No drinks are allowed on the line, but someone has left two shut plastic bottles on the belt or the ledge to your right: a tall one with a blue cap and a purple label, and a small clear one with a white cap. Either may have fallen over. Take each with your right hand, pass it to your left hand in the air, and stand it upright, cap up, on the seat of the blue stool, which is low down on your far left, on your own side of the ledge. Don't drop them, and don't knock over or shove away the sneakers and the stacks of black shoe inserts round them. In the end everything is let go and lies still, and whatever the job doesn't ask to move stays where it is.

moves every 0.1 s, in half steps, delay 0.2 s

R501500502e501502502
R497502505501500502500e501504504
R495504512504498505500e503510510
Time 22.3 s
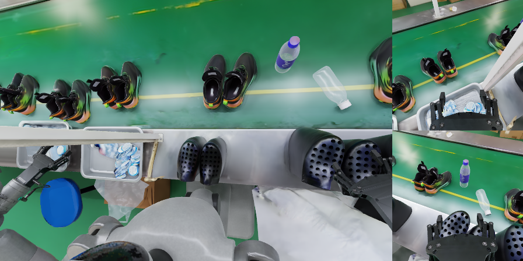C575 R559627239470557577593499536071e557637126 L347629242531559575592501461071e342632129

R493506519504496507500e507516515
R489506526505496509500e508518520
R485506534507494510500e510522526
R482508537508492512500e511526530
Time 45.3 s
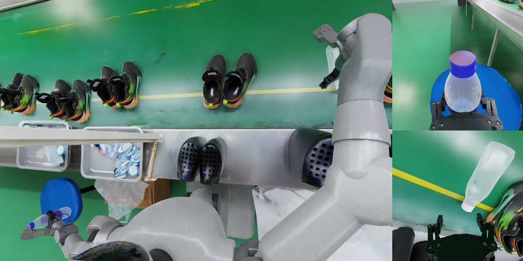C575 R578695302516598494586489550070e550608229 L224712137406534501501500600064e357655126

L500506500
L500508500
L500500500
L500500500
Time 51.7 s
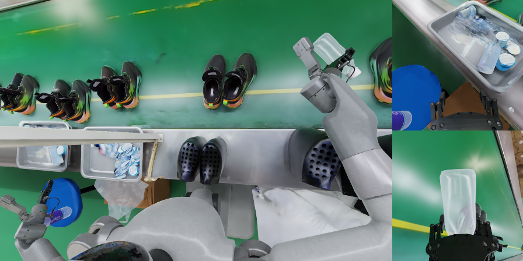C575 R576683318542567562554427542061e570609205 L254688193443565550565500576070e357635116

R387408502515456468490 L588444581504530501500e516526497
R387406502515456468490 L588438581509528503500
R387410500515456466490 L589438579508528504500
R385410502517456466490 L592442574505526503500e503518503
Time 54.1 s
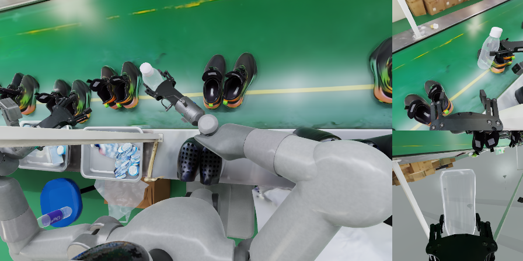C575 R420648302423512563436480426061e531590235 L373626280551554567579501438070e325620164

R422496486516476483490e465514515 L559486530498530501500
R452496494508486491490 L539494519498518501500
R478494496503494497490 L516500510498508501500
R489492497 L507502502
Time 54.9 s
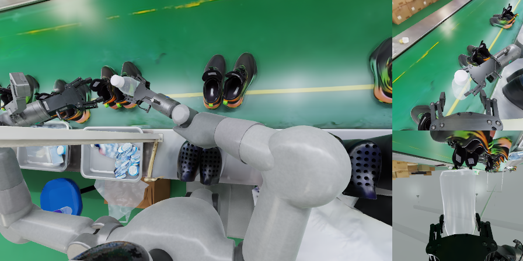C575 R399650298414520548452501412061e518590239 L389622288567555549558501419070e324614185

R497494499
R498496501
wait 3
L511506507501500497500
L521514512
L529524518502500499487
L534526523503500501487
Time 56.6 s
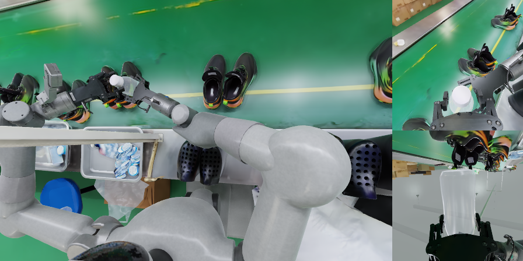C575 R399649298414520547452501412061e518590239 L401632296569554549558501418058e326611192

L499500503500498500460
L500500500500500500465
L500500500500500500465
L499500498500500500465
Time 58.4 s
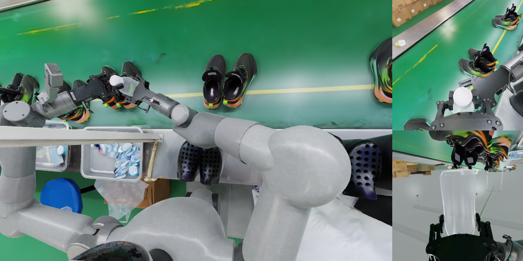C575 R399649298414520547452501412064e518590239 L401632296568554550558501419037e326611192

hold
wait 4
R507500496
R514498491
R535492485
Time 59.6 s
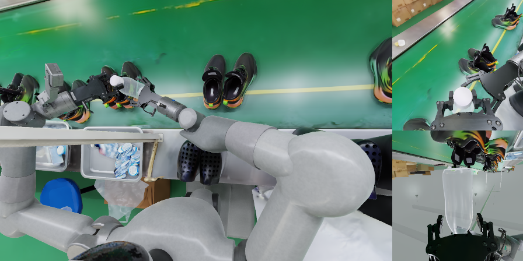C575 R406648293414520547452501412070e526588236 L401632296568554550558501419037e326612192

R559484473 L447484477500486500490
R540490481e554512477 L420478466502480499490
R526492490e543522484 L405474458503476501490
R513496496 L390472450500472500490
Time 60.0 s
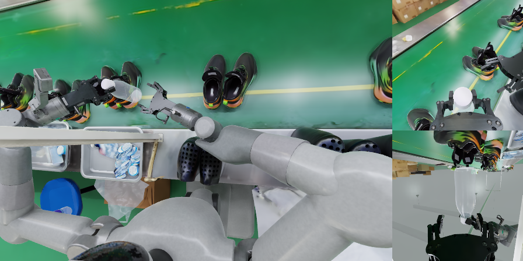C575 R418645287414520547452501412070e538586230 L392630293564554555565501424037e325614184

R504498499 L386470443500470500490
L381476441502468499490
Re511518501 L382478438502468499490
Re513520500 L383486434502466499490
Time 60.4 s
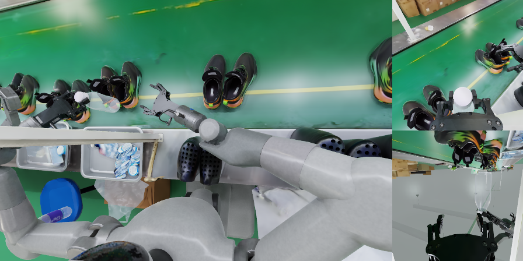C575 R420644286414520547452501412070e542588228 L372626284553555565578501437037e324619170

L386488431502466499490
L386494424500464500490
L388498424500464500490
L390506421500464500490
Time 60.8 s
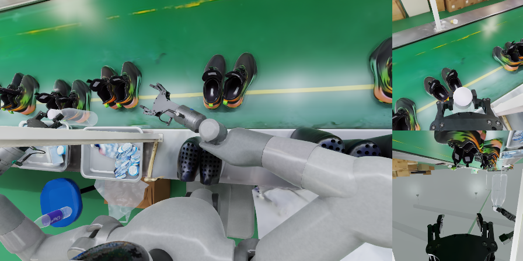C575 R420644286414520547452501412070e544590229 L345623269533554578592501461037e328628152

L391510419499462498490
Re511516501 L394516416499462498490e547500423
Re511516501 L396518415500462500490e550494426
L394528409498460501490
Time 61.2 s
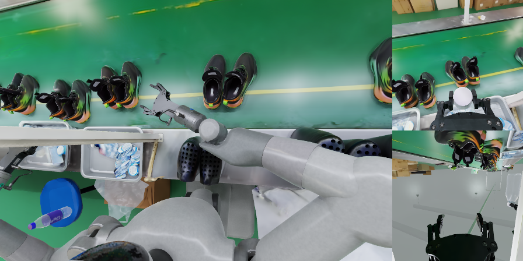C575 R420644286414520547452501412070e544591229 L322624253511553584599501486037e336633138

L401530409498462501490
L404532406499460498490
L404532406499460498490
L406534406500460500490e547504462
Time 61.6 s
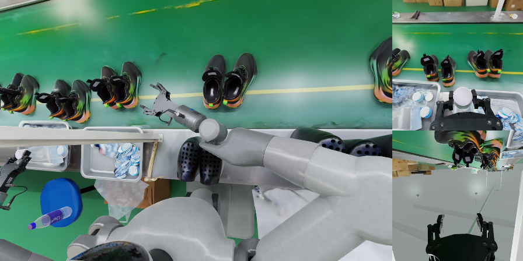C575 R420644286414520547452501412070e545592229 L303628237491554584599501510037e345634126

L406534406500462500490e542500466
L405542404497460499490
L406544408499460498490
L408548413501458497490
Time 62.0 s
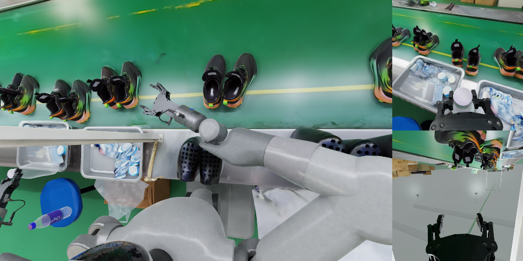C575 R420644286414520547452501412070e545593229 L283635218467553578592501538037e354636119

L407550416499456498490
L411558423501456497490e509524503
L410564425502454499490e507526508
L410578427499450498490
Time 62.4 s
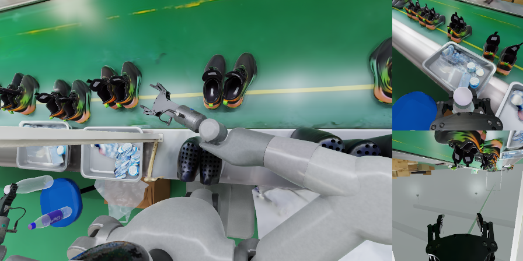C575 R420644286414520547452501412070e545593229 L262644199445554563576501565037e357642119

L414580439501450497490
L416582453502452499490
L417584457502450499490e477544553
L420590460502450499490e472534557
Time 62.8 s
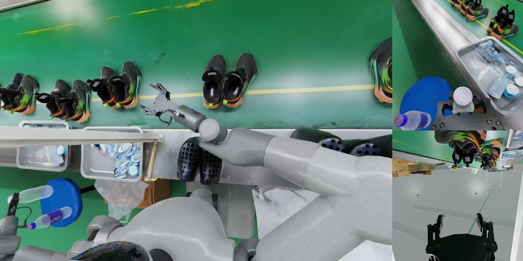C575 R420644286414520547452501412070e545593229 L240661181424554535543501590037e356652125

L422592459500454500490
L445596471502466499490
L464600480501478497490
L485594484499490498490
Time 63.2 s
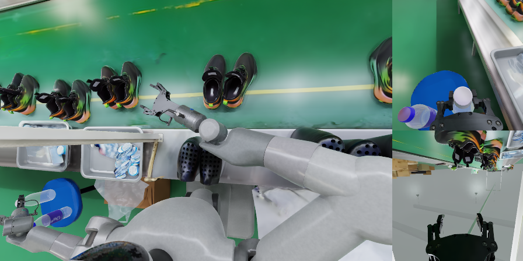C575 R420644286414520547452501412070e545593229 L224679171416554507508501600037e352660136

L495582489
L500568494
L502558493
L501534497
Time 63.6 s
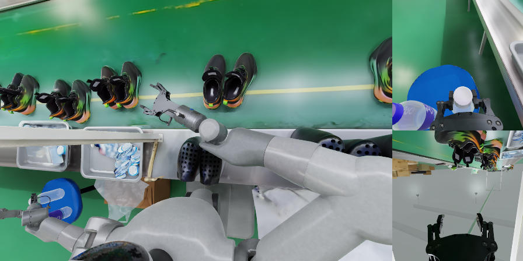C575 R420644286414520547452501412070e545593229 L220697167416554501501500600037e351663141

L502522499
L499508503
L499502504
L499498504
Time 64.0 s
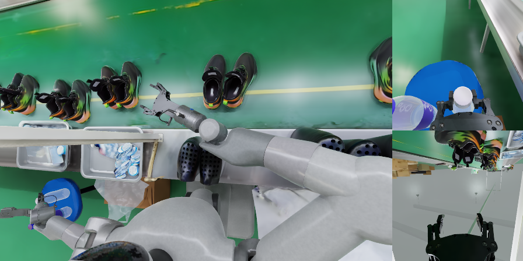C575 R420644286414520547452501412070e545593229 L221704166416554500501500600036e352664141

L500498506
L500498506
L499498504
L499498504
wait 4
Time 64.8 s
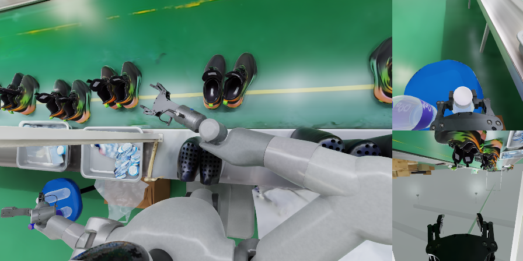C575 R420644286414520547452501412070e545593229 L221704166416554501501501600036e352664141

L500502500
L500504500
L500508500
L499508498
L499508498
L500500500
hold
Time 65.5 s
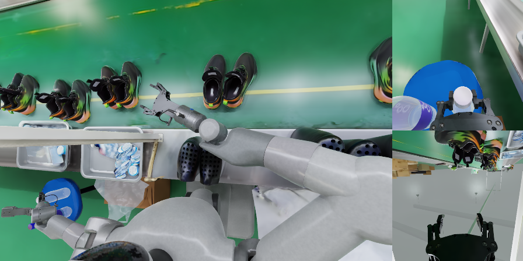C575 R420644286414520547452501412070e545593229 L220705167416554501501501600036e352665141

hold
hold
hold
L499502498500500500535
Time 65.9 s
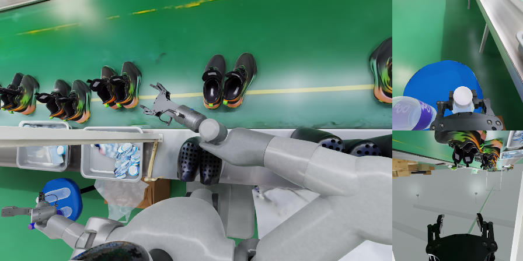C575 R420644286414520547452501412070e545593229 L220705167416554501502501600036e352664142

L499502498500500500535
L499502498500500500530
L499502498500500500511
hold
hold
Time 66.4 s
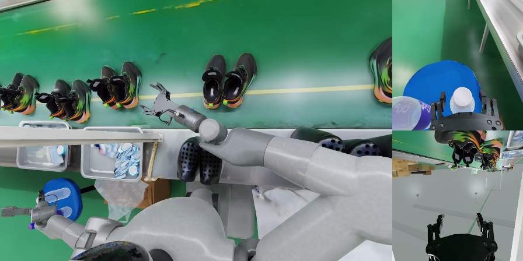C575 R420644286414520547452501412070e545593229 L220705167416554501501500600069e352664142

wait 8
L508492500
L515482500
L535462498
L549446497
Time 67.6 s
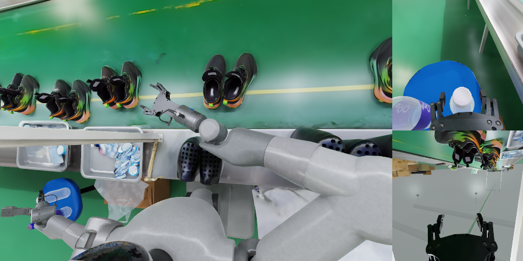C575 R420644286414520547452501412070e545593229 L221703167416554501502501600070e353665141

L553438496
L553436496
L539454496
L524470497
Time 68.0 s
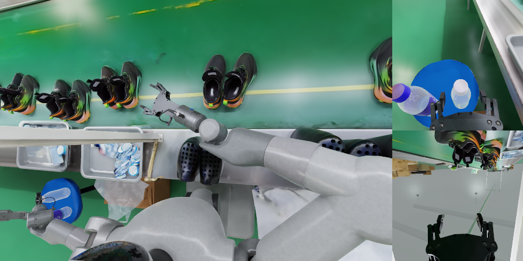C575 R420644286414520547452501412070e545593229 L230693167416554501502501600070e359667136

L513488496
L505496496
hold
hold
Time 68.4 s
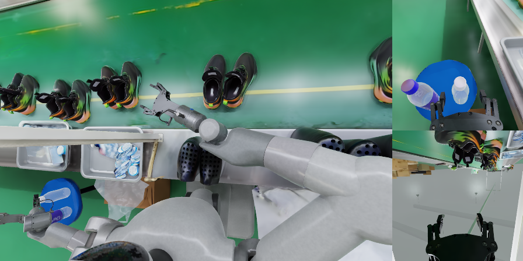C575 R420644286414520547452501412070e545593229 L235688167416554501502500600070e362668135

hold
hold
hold
hold
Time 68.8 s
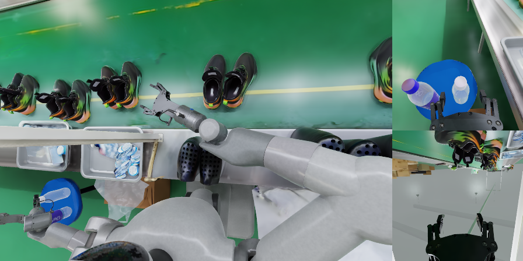C575 R420644286414520547452501412070e545593229 L235688166416554501502500600070e362668134

hold
hold
hold
hold
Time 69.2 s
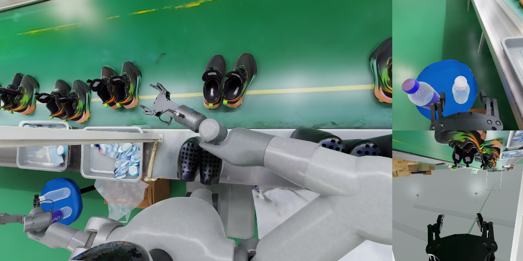C575 R420644286414520547452501412070e545593229 L235688166416554501502500600070e362668134

hold
hold
hold
hold
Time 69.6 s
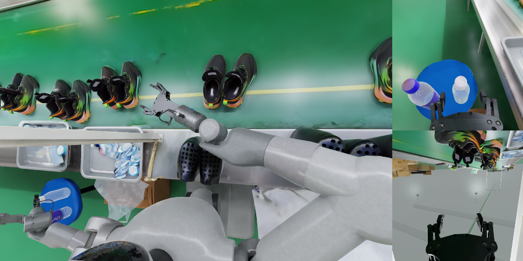C575 R420644286414520547452501412070e545593229 L235688166416554501502500600070e362668134

done
